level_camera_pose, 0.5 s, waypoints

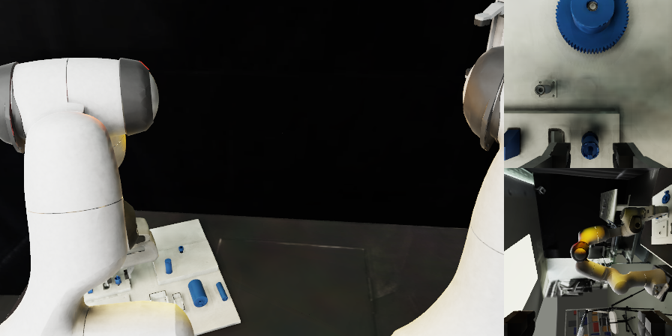R 370 265 775, -92 10 -37, 10 99 4, 78. L -319 842 830, 0 100 1, 94 0 34, 31. Camera 880, 0 54 84, 100 0 0
R593566444408510463510599504078 L420710458500600501594500534031

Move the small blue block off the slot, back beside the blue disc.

L420712458500600501594500534032
